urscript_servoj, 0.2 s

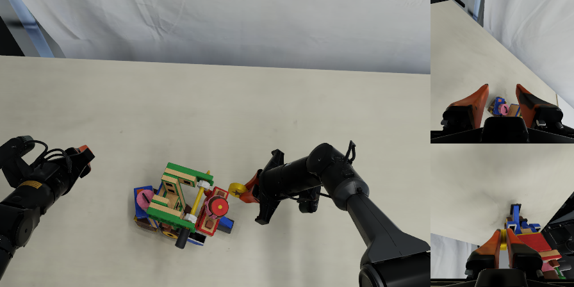R joints 6 102 -61 46 54 91, 307 -99 134, 5 58 -81, -97 23 11, 13. L joints -13 62 -45 0 30 -45, 313 243 254, 76 -10 -64, 33 -79 51, 56. Camera -17 -42 989, 46 2 -89, 4 -100 0
servoj([0.1037, 1.7869, -1.0713, 0.7953, 0.9373, 1.5908]) # right
rq_move(221) # right
servoj([-0.2206, 1.0739, -0.7869, 0.0084, 0.5175, -0.7903]) # left
rq_move(111) # left

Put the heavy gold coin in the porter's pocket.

servoj([0.1312, 1.7631, -1.0161, 0.8293, 0.8969, 1.6046]) # right
rq_move(255) # right
servoj([-0.2147, 1.0684, -0.7700, 0.0116, 0.5229, -0.7952]) # left
rq_move(110) # left
